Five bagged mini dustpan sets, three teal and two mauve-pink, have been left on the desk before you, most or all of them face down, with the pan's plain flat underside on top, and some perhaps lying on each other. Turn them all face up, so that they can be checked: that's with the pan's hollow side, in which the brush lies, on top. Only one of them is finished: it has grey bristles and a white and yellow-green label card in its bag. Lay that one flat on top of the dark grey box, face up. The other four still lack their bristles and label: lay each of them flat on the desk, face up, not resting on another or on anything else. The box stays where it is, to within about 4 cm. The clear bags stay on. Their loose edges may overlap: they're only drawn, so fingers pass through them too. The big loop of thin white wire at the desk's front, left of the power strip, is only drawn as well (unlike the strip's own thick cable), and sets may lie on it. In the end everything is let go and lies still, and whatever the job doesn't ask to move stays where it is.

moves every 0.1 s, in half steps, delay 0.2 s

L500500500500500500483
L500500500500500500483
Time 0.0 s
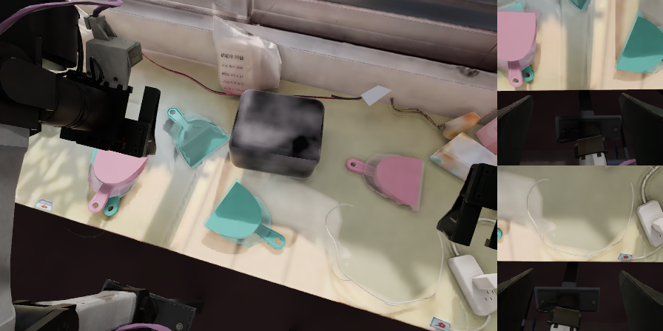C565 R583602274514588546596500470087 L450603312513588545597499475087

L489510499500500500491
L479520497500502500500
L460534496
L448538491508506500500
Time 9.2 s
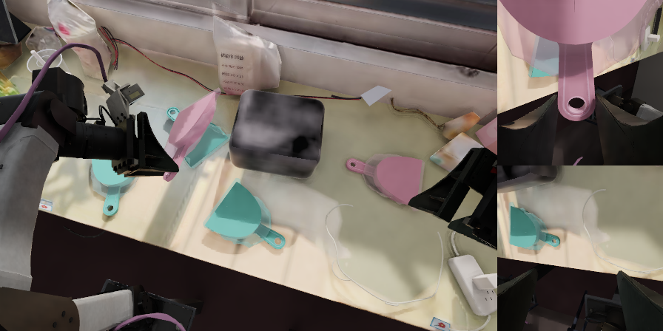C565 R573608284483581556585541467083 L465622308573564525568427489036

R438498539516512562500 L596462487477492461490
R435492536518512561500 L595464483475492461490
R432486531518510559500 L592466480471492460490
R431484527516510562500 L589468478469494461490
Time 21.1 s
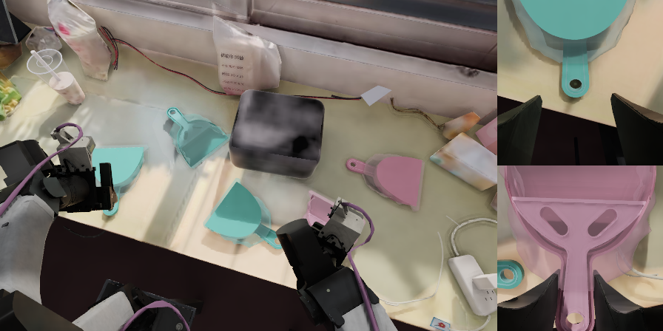C565 R541665276534578553586498449032 L411660305497587550600500506070

L499518498
L499530496495502495500
L499542496493502496500
R500506500 L502566493490504494500
R500514500 L503584489490504492500
R501530498 L505584486490506492500
R501542496 L505576486490504492500
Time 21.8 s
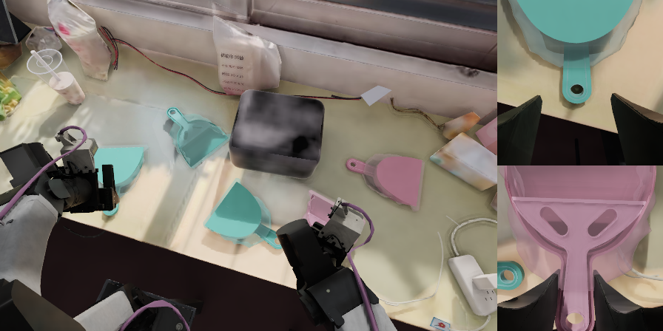C565 R541665276534577554586499448032 L411664306497587549600501505070

R502546493 L504554491492504494500
R504546491493500498490 L504542493494504493500
R502534493493500498490 L504538493496502493490
R502524493493500498490 L504542493496502493490
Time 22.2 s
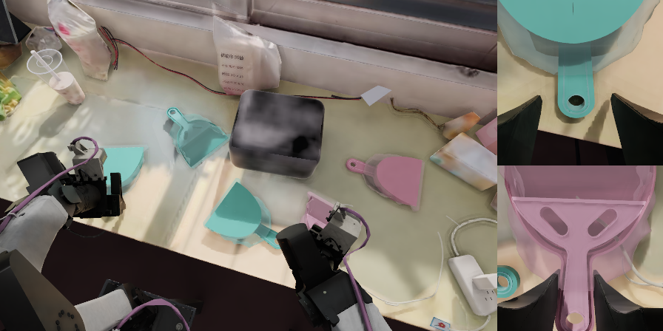C565 R541670276533577555586500448032 L411673305498588547600500504070

R501516496494500500525 L506540490494502493460
R500516494494498500525 L506540482490502494460
R500516492494498500521 L508540475486500493460
R500514492494498500500 L508540475486500493465
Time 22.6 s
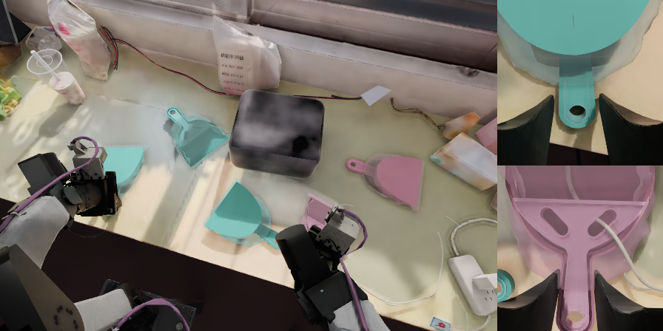C565 R541672276534576555585500448045 L410674307499586551600499503040

R500514492494498500500 L508540475486500493465
R498512494494498500500 L508540475486500493465
R500512494494498500500 L508540475486500493490
R500494494494498500500 L508514475486500493490
R500478494494498500500 L508490475486500493490
R498450499498498507500 L515454479487500489490
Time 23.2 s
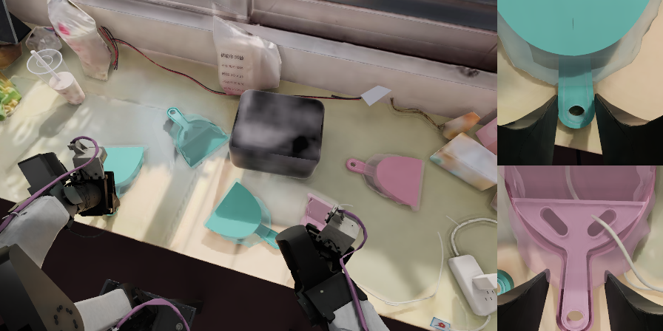C565 R541673276534576555585500448056 L410674307499586551600499503036

R490418517507498517500 L517422493492500486490
R484416527511496524500 L518406514502500485490
R486430526509496525500 L519396532510500485490
R488446518502492524500 L530400534510500483490
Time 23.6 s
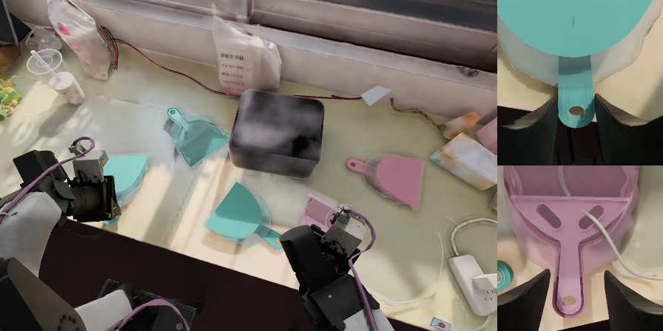C565 R542666275533577554585501447056 L415668300506592539600492504036

R487462512499492519500 L527424530510502485490
R486462518501490520526 L537430530509502481490
R487464520504490524526 L550428524506502476490
R489466520504492522515 L548434526506500478490
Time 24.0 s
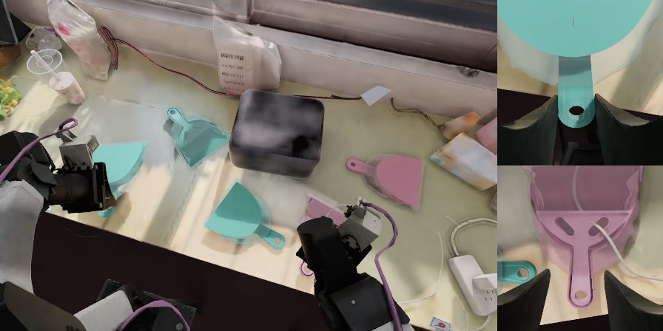C565 R542659277525578557584512447062 L418656301512591539599485504036

R486460524507490527500 L553436529508500475490
R483456529508490531500 L564440524505500472490
R484452533511490534500 L575440524504500468490
R480448534514488536500 L579438526505500465490
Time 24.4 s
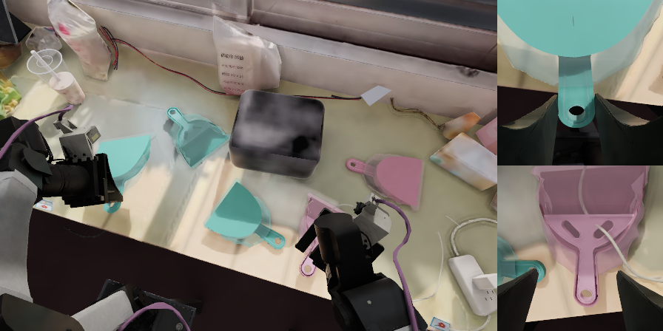C565 R543656279518579558582521446082 L426648302522591536597475504036

R480448534514486536500 L581438524504498462490
R480448532514486536500 L582438522502498462490
R480446532514484536500 L584438521502498460490
R480444532514484538500 L584438521502498460490
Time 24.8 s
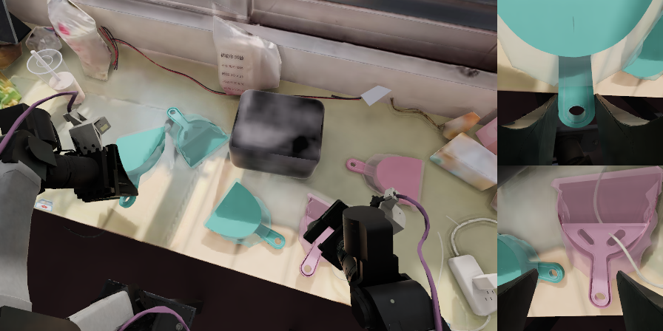C565 R544652283506578562577536447082 L437641303535587534592462504036

R480442532516484537500 L586440519500498461490
R478442533516484537500 L586440519499498459490
R479444530514486536500 L587440516497498459490
R479446530514486538500 L587440514497498459490
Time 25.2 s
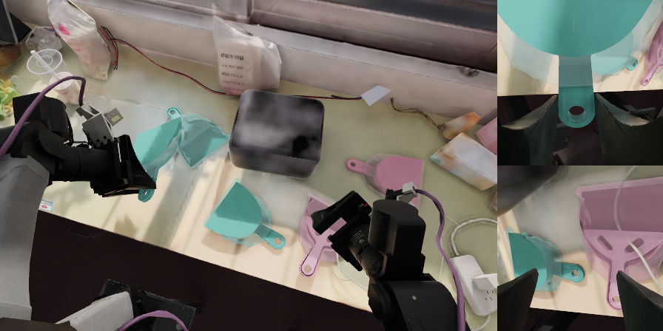C565 R544647287494574567570551450082 L449634304548582533585448506036

R482448532514486538500 L587442514497500459490
R481448530512488538500 L585442517499500459490
R481446530513488540500 L585444515499500457490
R482444532515488540500 L586446510497500457490
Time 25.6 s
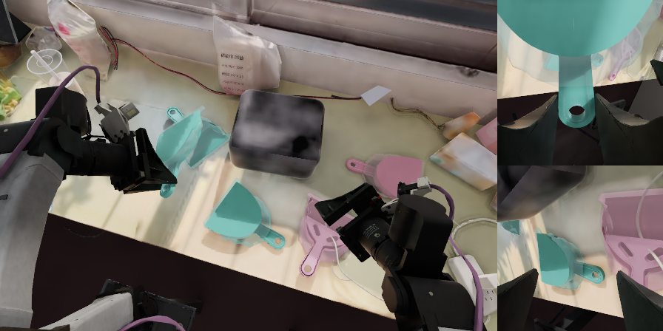C565 R544642291482568572562564455082 L462629305560574530576435508036

R483444529513488540500 L588452504493500456490
R484444527513488540500 L588462497488500456490
R484444527513488540500 L587470493484500457490
R486444526512488538500 L584470490480500458490
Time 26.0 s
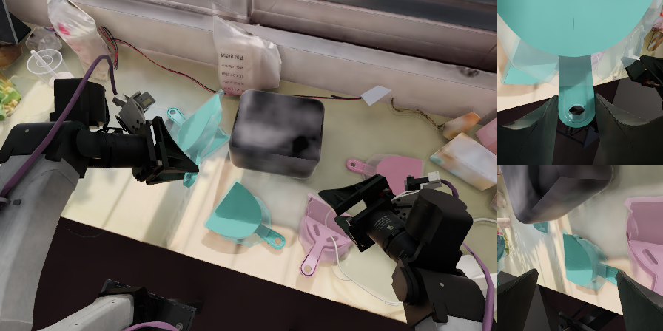C565 R544637296471559575550576459082 L474623308571562532565424505036

R486444524512488538500 L582472489479502458490
R488442526512488538500 L582474489479502458490
R490444523513488540500 L579476487477504459490
R492446523511488541500 L578478483475504459490
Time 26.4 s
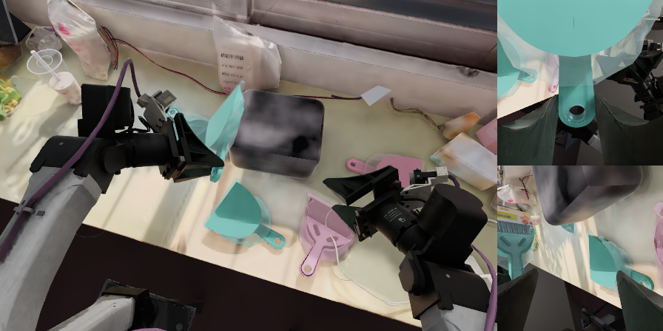C565 R543631300462548579537586465082 L487620310581549532550414505036

R487448520508488539500 L576480484473504462490
R482454519506488540500 L574482484472504464490
R473456522506488540500 L573484485470504465490
R466464521502488539500 L567488488471504468490
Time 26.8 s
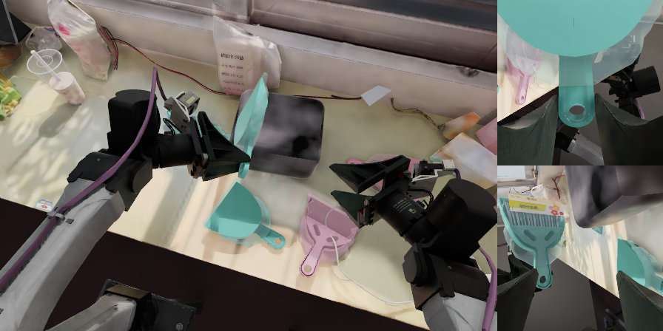C565 R543624305455534582523594473082 L500617310589533530533406505036

R468484511496488532500 L546502494470502479490
R467494507493488527500 L538512502471500485490
R467496507494488524500 L535514507478500487490
R467500507493490520500 L537512507482500488490
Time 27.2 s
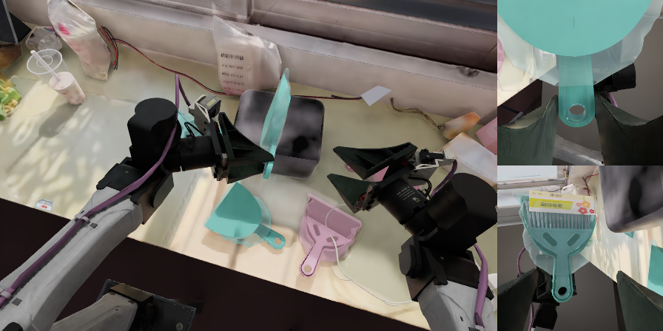C565 R541617310451521584509598481082 L510612308595519527517402510036

R472506505493490519500 L529516507481500493490
R476508504493490514500 L523516508484500496490
R481510505493492512500 L521516509488500495490
R480510503494492510500 L521514509491500496490
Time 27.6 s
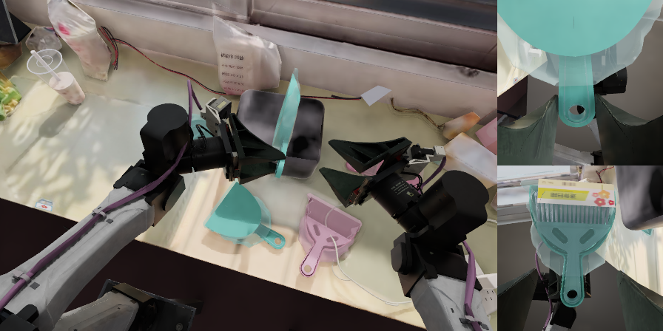C565 R538614312448516584501598482082 L515611308596513525510402514036

R481508505494492510500 L521516509491500496490
R483510505494492510500 L519516509491500496490
R483512505494492510500 L519518507491500496490
R486512504495494505500 L512520507492498500490
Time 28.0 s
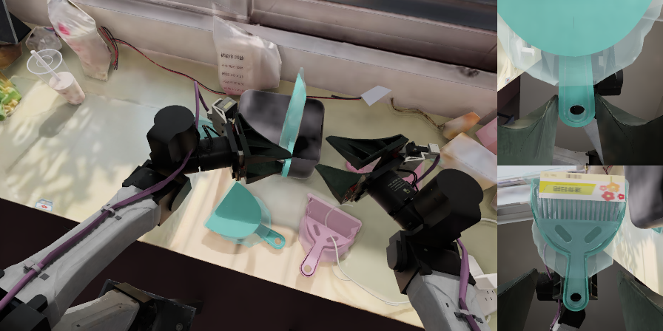C565 R536613313446513583497598483082 L518610308596510524506401516036

R488516501495494503500 L508522506492498502490
R492518500494494502500 L506520509
R491518498494494502500 L504520507
R491518498494494502500 L503518505
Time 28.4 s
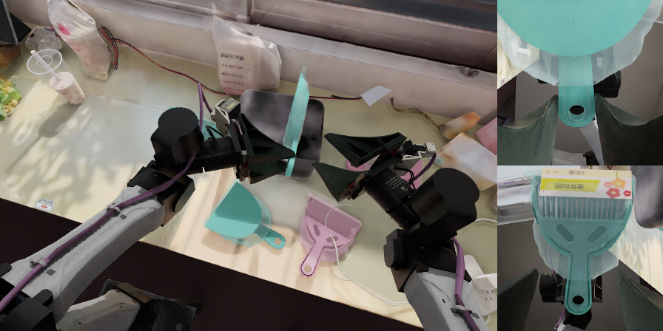C565 R535612314446511583494598483082 L519610308596509525505402517036

R491518498494494502500 L503518505
R491518498494492502500 L505518505
R491518498496492501500 L505518505
R491518498496492501500 L503518505
R491518496496492501500 L503518505
R491518496494492502500 L503518505
R491518496494492502500 L503518505
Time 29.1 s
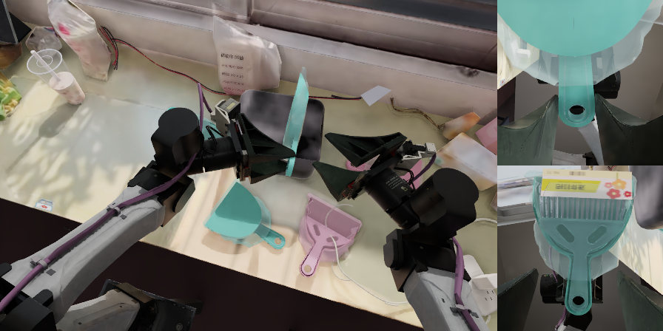C565 R535612314446511584494598483082 L520610308596509525505402518036

R491516496494492502500 L503518505
R491516496494492502500 L503516505
R491516498496492499500 L503512503
R491516498496492499500 L502506501
R491516496496492501500
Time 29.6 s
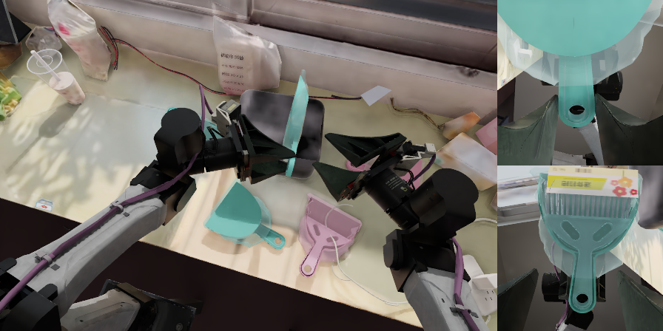C565 R535612314446511584494598483082 L520612309596510525506402519036

R491516498496492501500
R480516503494492502500 L500502500
R469516508494492502500 L500500500
R447514518496492501500
R435510528496492501500
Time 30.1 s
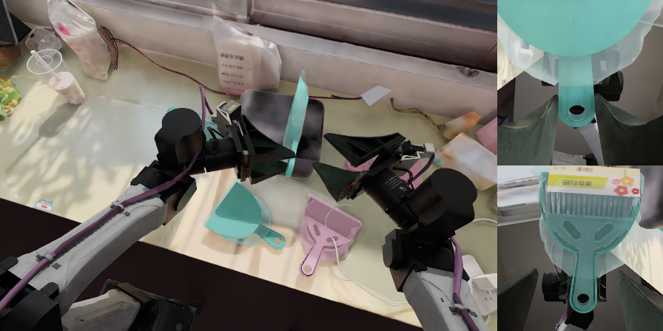C565 R534613314446512583494598482082 L520612309596511525506402520036

R438504531498494501500
R449494532
R466486528
R475484521
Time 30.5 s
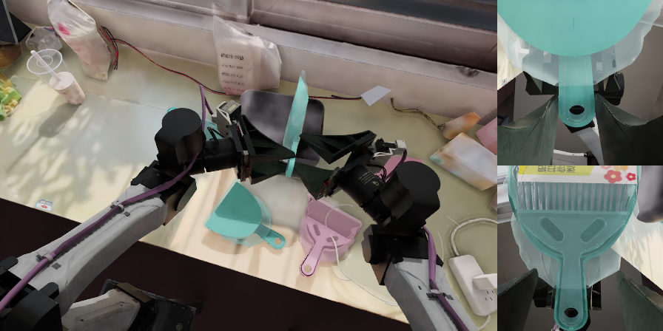C565 R524616316443514581494597479082 L520612309596511525506402520036

R486488516502498501460
R491488513502496501460
R492488510504496499460
R492488508504494499460
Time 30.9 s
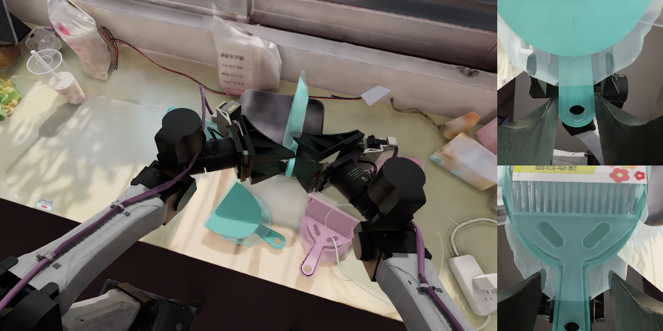C565 R521616318444514582493598479054 L520613309596511525506402520036

R492488508504494499466
R491492506504494499471
R491492506504494499471
R491492506502494499471
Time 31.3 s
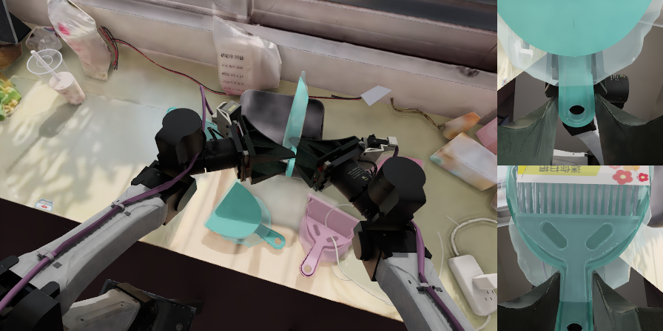C565 R522615319445513582493598479030 L520613309596511525506402520036

R491492506502494499490 L500498500502500499535
R491492506504494499490 L500498500502500499535
R497492505503494497490 L492498502500500500540
R503492503503492497490 L486500504500500500514
R519492501503490487490 L458502507507502511508
R527496499500488475490 L431506512511502520500
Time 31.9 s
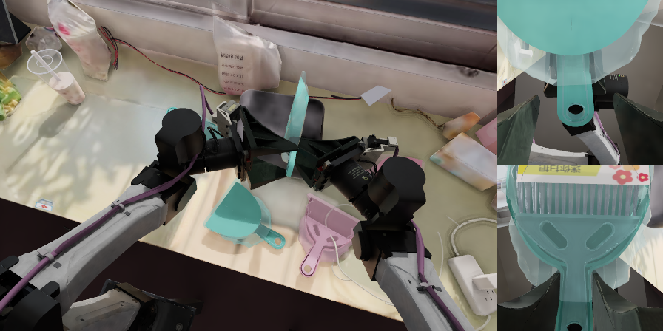C565 R522615319445514582493598479030 L520613309596510525506402519078

R526490505505486464490 L416496510523504525500
R515474510513482457490 L417474506542508524500
R509478510517482462490 L434468499544512519500
R503484518516482460490 L434476501545514521500
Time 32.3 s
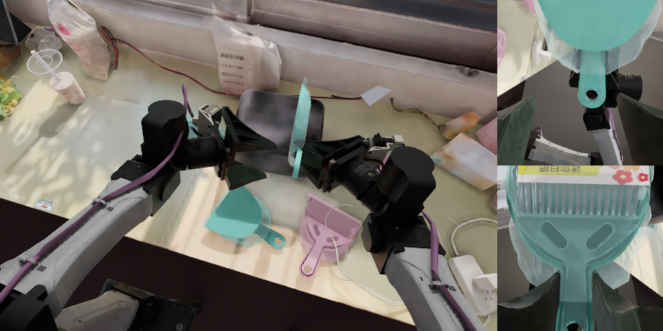C565 R525619319445526579503596471030 L509619312593526527518405527082

R498492523511484458490 L428486501542512524500
R496494524511486462490 L436484502541512520500
R495492528513486461490 L435486505544512524500
R489494528510484458490 L429490506542512526500
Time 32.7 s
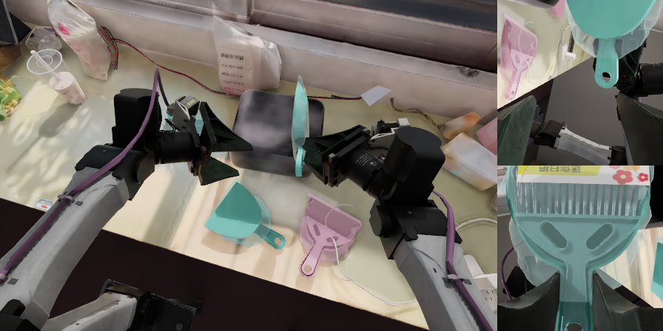C565 R526619320447536577521593471030 L497620313589536528532407517082

R486494526509484464490 L439492510539510523500
R489494528511484462490 L436498515538510525500
R489496530508484459490 L427508515533508531500
R488494526509484463490 L432510518530506527500
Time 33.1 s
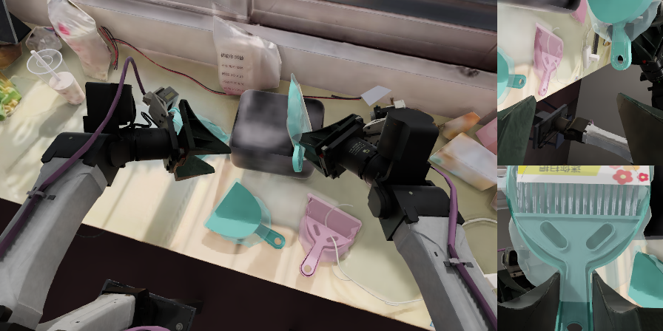C565 R526621323451546574539587471030 L486620313585544530545411504082

R489494530510484460490 L431510520532508529500
R490498532507484455490 L424510518531508531500
R489502538506482451490 L426510518529506530500
R490504540505482447490 L434508517528506528500
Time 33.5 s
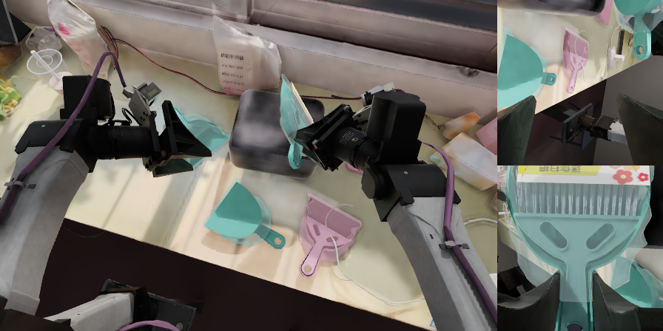C565 R525622326457556571556578472030 L475623314579552533557418495082

R492504539505482447490 L454504512520506520500
R492504541505484447490 L465502509514504515500
R492504541505484447490 L481498507508504508500
R494506541504484445490 L489494505505502503500
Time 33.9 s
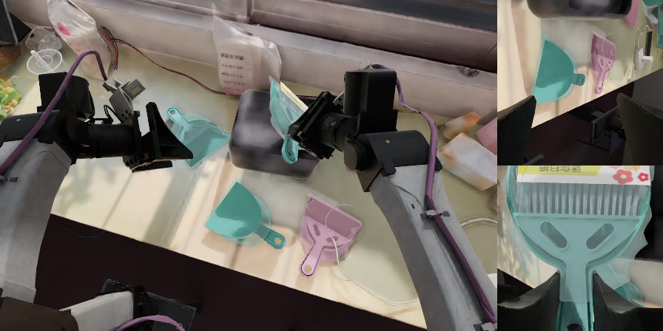C565 R523624330468568566576560475030 L465625316572558537567427486082

R496508538502484446490 L495490503
R496510540502484446490 L494490502
R498520540503486448490 L497490503
R498532538501486448490 L497490503
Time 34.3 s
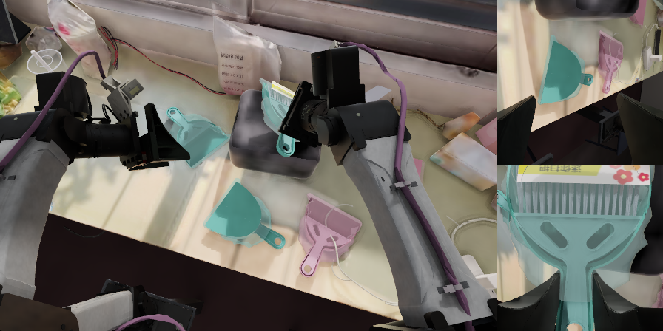C565 R521626334483576563591537479030 L464626316571560538568429484082

R498550532498488455490 L497490503
R499560529497488459490 L497490503
R500558525499490467490 L497490503
R500554523500490475490 L497490503
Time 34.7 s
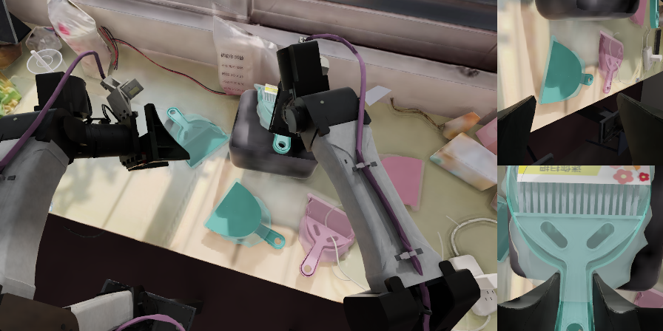C565 R520632338499579562598514484030 L464626316571560538568429484082

R499548513497492482490 L497490503
R499554504494494487490 L498490501
R496550501494494491490 L500492500
R496544499492494494490 L502496499
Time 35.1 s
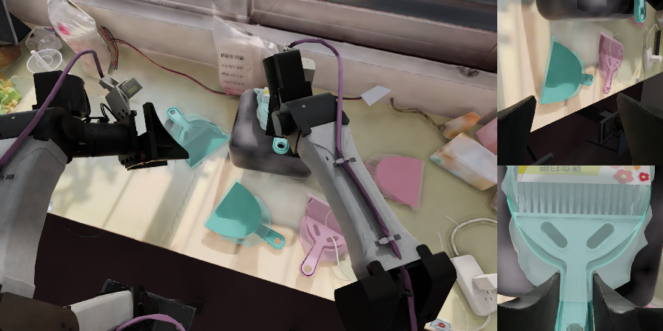C565 R521637342506577564599503487030 L463625316571560538569429484082

R493536498493494498490 L502496499
R493534498491494498490 L502496499
R493532496491494498527 L502496499
R492532494491494498527 L502496499
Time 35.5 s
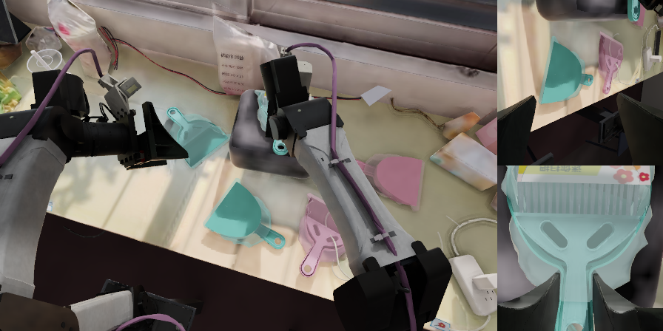C565 R521640342509576565599500486030 L463625316571560538569429484082

R492530494489494499523 L502496499
R493530496491494498500 L502496499
R493526496492494500500
R493528496491494498500
